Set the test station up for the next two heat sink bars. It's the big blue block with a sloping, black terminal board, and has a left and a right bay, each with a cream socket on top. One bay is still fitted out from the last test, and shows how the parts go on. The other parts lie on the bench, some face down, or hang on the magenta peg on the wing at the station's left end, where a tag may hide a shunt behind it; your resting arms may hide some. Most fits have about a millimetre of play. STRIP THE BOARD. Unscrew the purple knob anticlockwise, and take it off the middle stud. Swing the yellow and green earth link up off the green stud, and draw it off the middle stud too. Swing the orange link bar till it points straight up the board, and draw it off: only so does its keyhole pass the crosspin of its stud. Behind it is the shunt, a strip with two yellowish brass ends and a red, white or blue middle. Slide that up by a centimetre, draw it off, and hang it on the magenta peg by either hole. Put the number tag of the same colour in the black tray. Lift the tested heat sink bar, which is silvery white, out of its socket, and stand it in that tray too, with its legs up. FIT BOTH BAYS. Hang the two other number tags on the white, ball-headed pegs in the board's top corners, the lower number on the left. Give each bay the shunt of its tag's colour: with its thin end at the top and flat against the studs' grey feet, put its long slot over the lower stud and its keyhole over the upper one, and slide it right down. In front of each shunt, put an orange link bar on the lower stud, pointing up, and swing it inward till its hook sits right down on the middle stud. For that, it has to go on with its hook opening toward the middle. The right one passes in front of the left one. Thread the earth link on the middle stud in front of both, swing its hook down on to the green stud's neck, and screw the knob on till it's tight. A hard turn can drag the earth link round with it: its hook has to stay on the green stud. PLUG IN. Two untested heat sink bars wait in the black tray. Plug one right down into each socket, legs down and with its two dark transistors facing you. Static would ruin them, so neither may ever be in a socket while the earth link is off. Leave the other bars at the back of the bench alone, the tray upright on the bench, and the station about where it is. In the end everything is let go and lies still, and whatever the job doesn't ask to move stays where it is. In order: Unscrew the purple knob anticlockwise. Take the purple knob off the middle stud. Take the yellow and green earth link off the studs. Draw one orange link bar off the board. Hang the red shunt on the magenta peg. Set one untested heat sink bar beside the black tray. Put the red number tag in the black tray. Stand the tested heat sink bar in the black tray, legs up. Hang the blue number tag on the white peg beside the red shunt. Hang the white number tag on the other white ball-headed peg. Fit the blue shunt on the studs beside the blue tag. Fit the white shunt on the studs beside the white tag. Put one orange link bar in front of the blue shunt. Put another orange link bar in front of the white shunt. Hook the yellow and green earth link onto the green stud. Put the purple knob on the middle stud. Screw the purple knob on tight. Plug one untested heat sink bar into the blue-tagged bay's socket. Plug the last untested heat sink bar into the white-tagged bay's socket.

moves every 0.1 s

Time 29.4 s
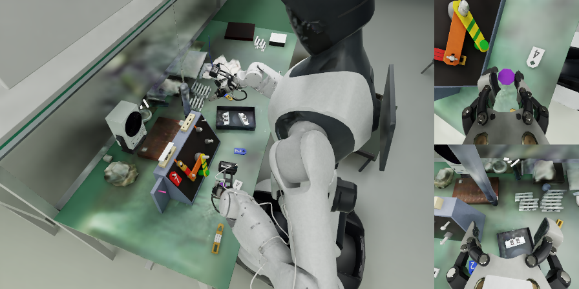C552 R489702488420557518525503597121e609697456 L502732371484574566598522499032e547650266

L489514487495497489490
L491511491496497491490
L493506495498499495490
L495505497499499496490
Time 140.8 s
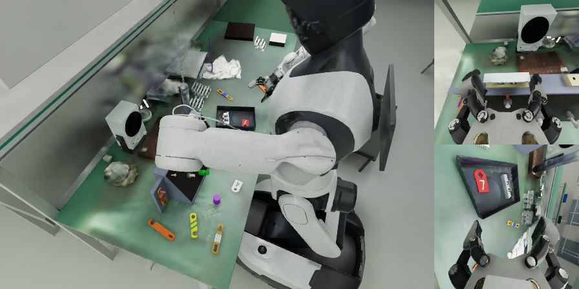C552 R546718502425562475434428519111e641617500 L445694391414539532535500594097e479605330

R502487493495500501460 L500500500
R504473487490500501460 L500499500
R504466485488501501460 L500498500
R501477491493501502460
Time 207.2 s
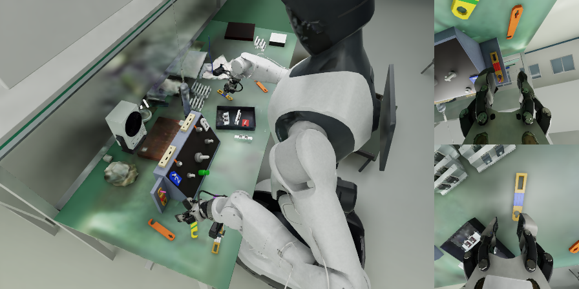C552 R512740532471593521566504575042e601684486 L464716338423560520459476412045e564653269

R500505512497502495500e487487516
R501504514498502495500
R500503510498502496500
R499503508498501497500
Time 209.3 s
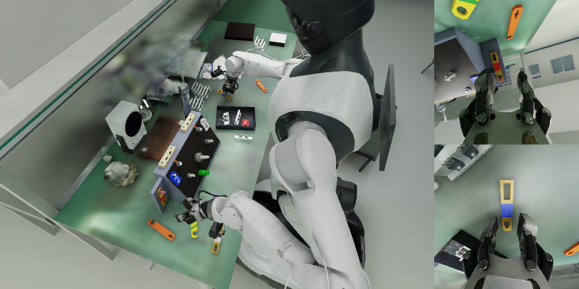C552 R513748541483597516570501572042e592676495 L464716338423560520459476412045e564653269

R499504498
R500506498
R500507499
R500507498e499496503
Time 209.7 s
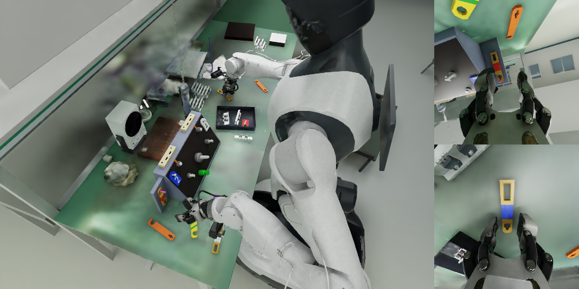C552 R513750540482597515570501572042e592677494 L464716338423560520459476412045e564653269

R499506498e499496504
R500503501
R500502501
hold
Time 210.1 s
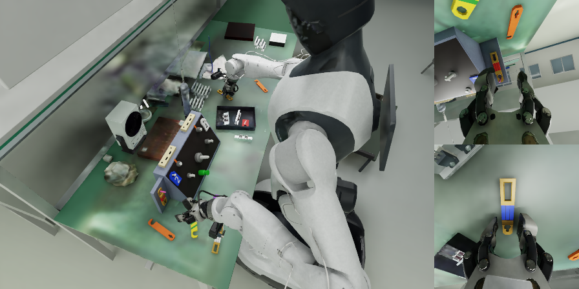C552 R513751540483597516570501572042e592676495 L464716338423560520459476412045e564653269

R499501500
R499502499
R499502499
R499502499
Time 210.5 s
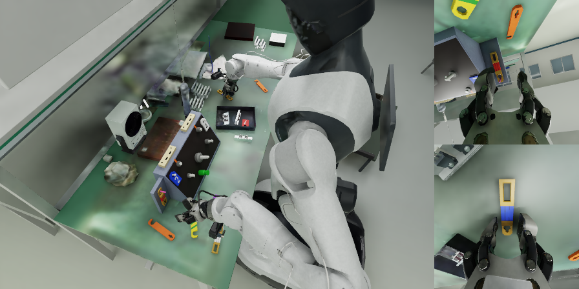C552 R513752540483597516570501572042e592676495 L464716338423560520459476412045e564653269

R499503499
R500500500
R500500500
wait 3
R500499499
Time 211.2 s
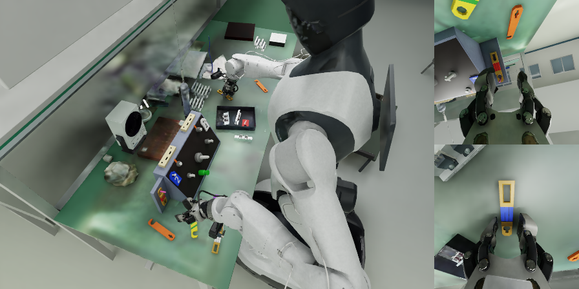C552 R513752541483597516570501572042e592676495 L464716338423560520459476412045e564653269

R500499499500500500460
R500500499500500500460
R500500500500500500472
R500500500500500500477
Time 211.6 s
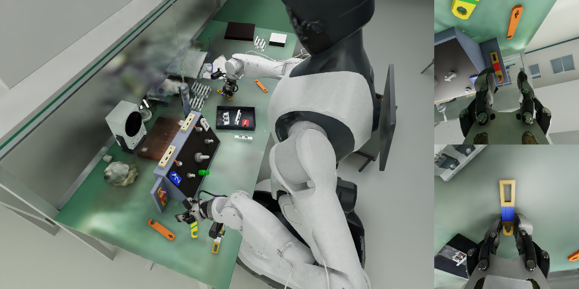C552 R512751541482597516570501572024e592676495 L464716338423560520459476412045e564653269

R500500500500500500477
R500500500500500500477
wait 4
R500497500
R500494500
R500487500
R500482501
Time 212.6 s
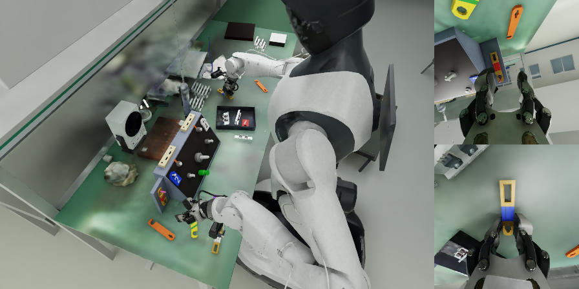C552 R513748540483597515569501572024e593675496 L464716338423560520459476412045e564653269

R501481497500492501490
R503483493499484502490
R508482484499481502490
R512479477500482502490e532483512
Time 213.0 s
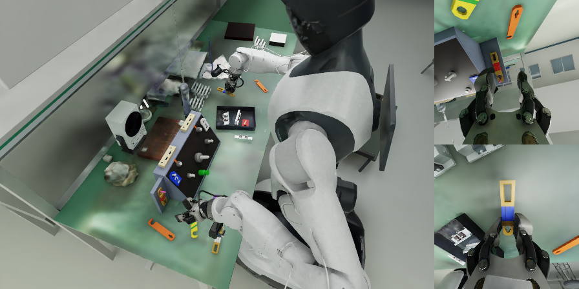C552 R514741535477597509552504585024e600672499 L464716338423560520459476412045e564653269

R513479472500484502490e532481512
R514481472501485501490
R512483472501486501490
R511484471501487501490
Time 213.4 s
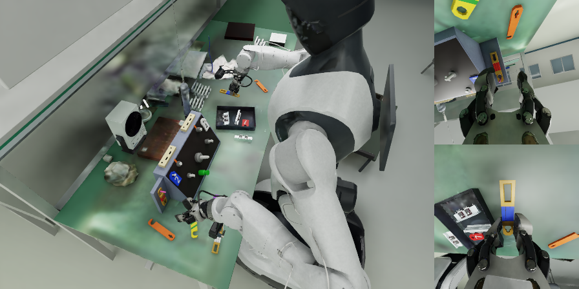C552 R519733523474597505533505594024e611665503 L464716338423560520459476412045e564653269

R510486469501487501490
R509487470500487501490e517478508
R507489469500486501490e513479508
R507491468502485501490
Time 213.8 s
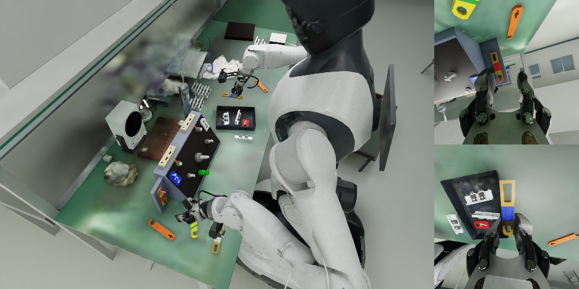C552 R522728513473596500517505598024e617658505 L464716338423560520459476412045e564653269

R505494468501487501490
R504496468500488501490
R502497466501487501490
R502497466501487501490
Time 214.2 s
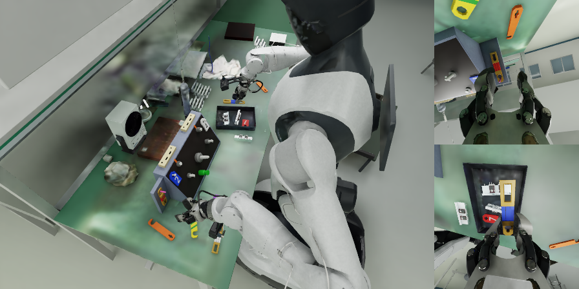C552 R524726497471596496497503600024e619656505 L464716338423560520459476412045e564653269

R502497465501487501490
R502499465501486501490
R501499463500486501490
R499500463501487501490
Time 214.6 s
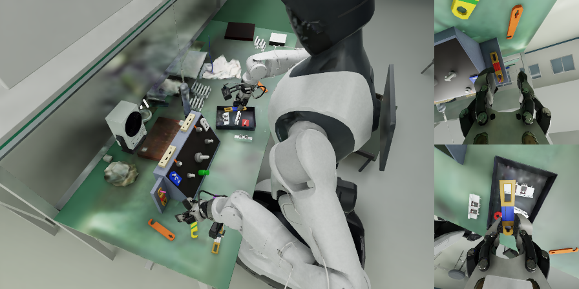C552 R525726483472596492478502597024e618658505 L464716338423560520459476412045e564653269

R498500462501487501490
R498500461500487501490e488509499
R498499477500492501490e491501502
R497501478501492501490
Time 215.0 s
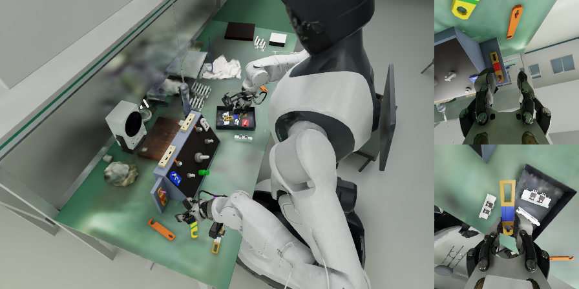C552 R525727471473596488463501593024e615662504 L464716338423560520459476412045e564653269

R495502471501489500490
R496503461500487500490
R495501476500492501490
R496502475500491501490e485504500
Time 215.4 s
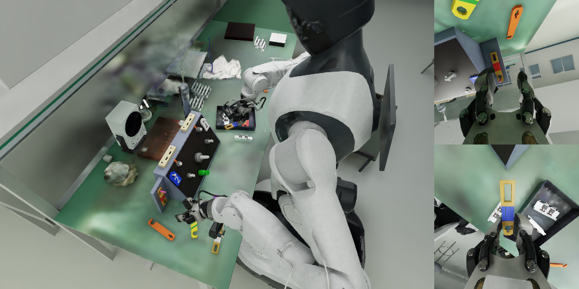C552 R524729459475596485450501587024e610668501 L464716338423560520459476412045e564653269

R495504471501489501490e479507498
R494505464501487500490
R495503477501492500490
R494504477500492500490
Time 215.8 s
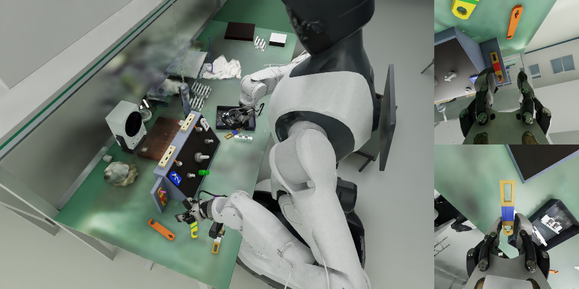C552 R522731447478596483438500579024e602672499 L464716338423560520459476412045e564653269

R493508472501489500490e475507495
R492509464500487500490e470507494
R493504480500492500490
R492506480500492500490
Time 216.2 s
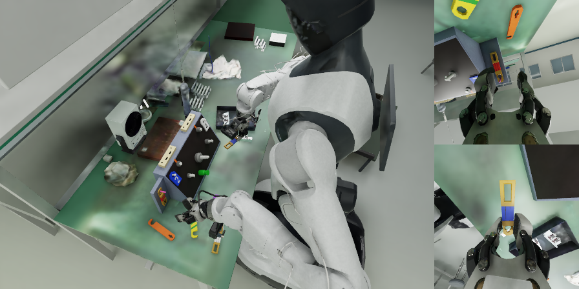C552 R520734436481596480427500569024e593674497 L464716338423560520459476412045e564653269

R490510475501489499490
R490510471500488499490e469503492
R492506481500493500490e476495499
R492506488500494500490
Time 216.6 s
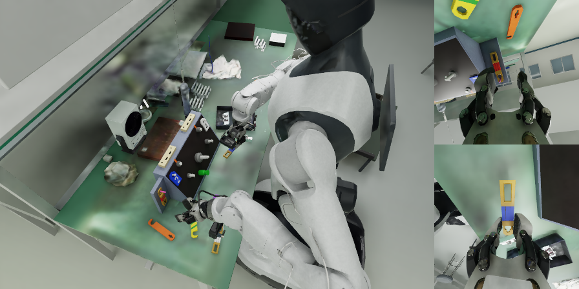C552 R517738427486596478419502558024e584676494 L464716338423560520459476412045e564653269

R492507487500493500490
R492506488500494500490
R493504490500495500490e482494500
R494503492500496500490e483491502
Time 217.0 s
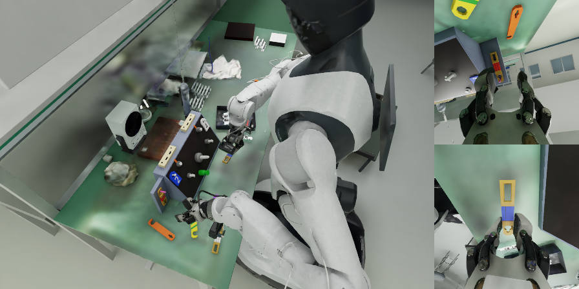C552 R515740422489596476414503552024e579676492 L464716338423560520459476412045e564653269

R494503495500497500490
R495503495500497500490
R495503494
R495502494500497500490e487493501
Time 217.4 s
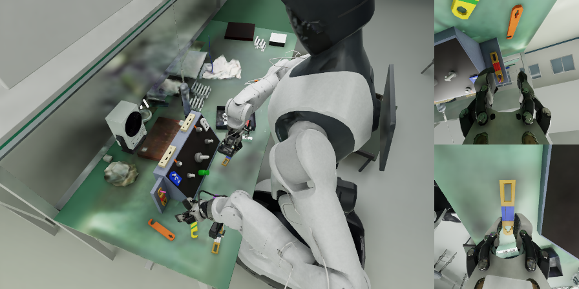C552 R514742420490597476412503548024e575675491 L464716338423560520459476412045e564653269

R496501495e487490503
R496500500
R497499500
R498499500
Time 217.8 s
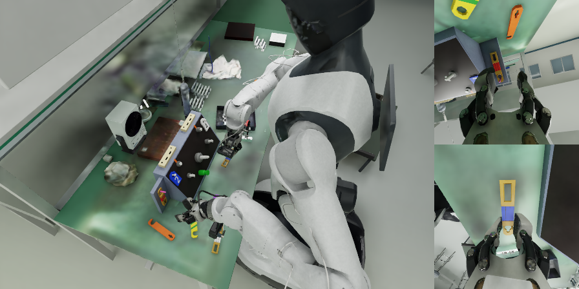C552 R513742419491597476412503547024e572673492 L464716338423560520459476412045e564653269

R498499500
hold
R498499499
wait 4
R500503500
R500506500
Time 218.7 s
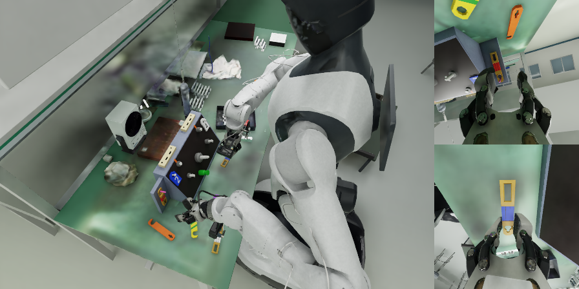C552 R512743419490597476412503547024e572673491 L464716338423560520459476412045e564653269

R500508500
R501507500
R502507500e495495502
R502508499e494494502
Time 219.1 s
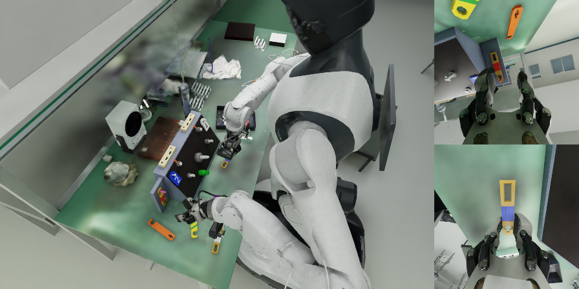C552 R513745419490596475412503547024e571673491 L464716338423560520459476412045e564653269

R500508502500499499490
R500506501
R500505500
R501505499
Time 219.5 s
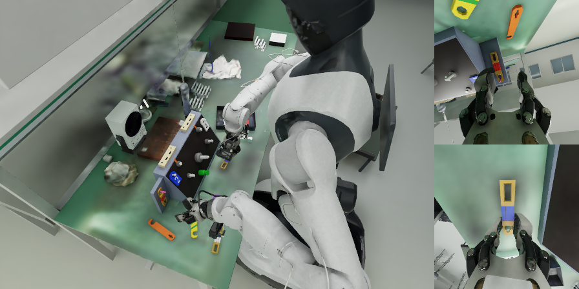C552 R512748419491596475412504547024e570672491 L464716338423560520459476412045e564653269

R501506500
R502507500
R502506500
R502504499
